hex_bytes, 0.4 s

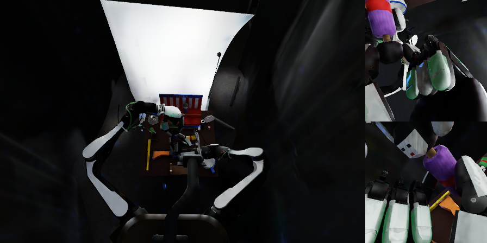R -38 959 503, -60 40 70, 78 10 61, 29, tips 46 98 68, 47 45 73, 21 76 6, 35 74 -11, 48 72 -25. L -35 906 509, 34 57 -75, 88 10 47, 35, tips 31 -100 73, 31 -39 76, 20 -73 13, 36 -71 1, 49 -73 -16. Camera 1123, 1 84 54, 100 -1 0

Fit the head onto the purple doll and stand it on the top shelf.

7FC7FE7FD80B7F4804FFF80080080080080080080080080080080080080080080084980B8398008027FFFFF800800800800800800800800800800800800800800800
